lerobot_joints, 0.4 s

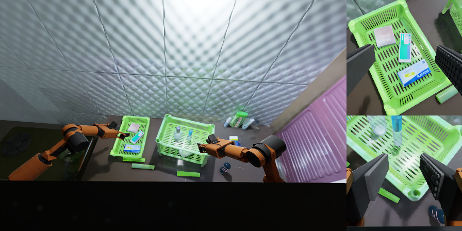R joints 108 -80 -111 -119 17 96 5, 376 -148 271, 52 25 -82, 43 -90 0, 41. L joints -90 -64 128 -116 -14 65 -11, 488 286 186, 46 -31 -83, -56 -83 0, 72. Torso joints 197. Base. Camera 57 0 944, 59 0 -81, 1 -100 0
{"right_j1.pos": 108.0, "right_j2.pos": -80.2, "right_j3.pos": -111.4, "right_j4.pos": -119.1, "right_j5.pos": 16.9, "right_j6.pos": 95.8, "right_j7.pos": 4.7, "right_grip.pos": 57, "left_j1.pos": -89.9, "left_j2.pos": -63.8, "left_j3.pos": 128.5, "left_j4.pos": -115.6, "left_j5.pos": -13.8, "left_j6.pos": 64.6, "left_j7.pos": -11.5, "left_grip.pos": 99, "t1.pos": 196.9, "forward.pos": 0.0, "left.pos": 0.0, "turn_left.pos": 0.0}

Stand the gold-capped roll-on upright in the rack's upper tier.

{"right_j1.pos": 97.7, "right_j2.pos": -75.3, "right_j3.pos": -108.3, "right_j4.pos": -124.5, "right_j5.pos": 17.3, "right_j6.pos": 90.1, "right_j7.pos": 4.6, "right_grip.pos": 59, "left_j1.pos": -89.9, "left_j2.pos": -63.8, "left_j3.pos": 128.5, "left_j4.pos": -114.7, "left_j5.pos": -13.8, "left_j6.pos": 63.6, "left_j7.pos": -11.5, "left_grip.pos": 100, "t1.pos": 200.8, "forward.pos": 0.0, "left.pos": 0.0, "turn_left.pos": 0.0}
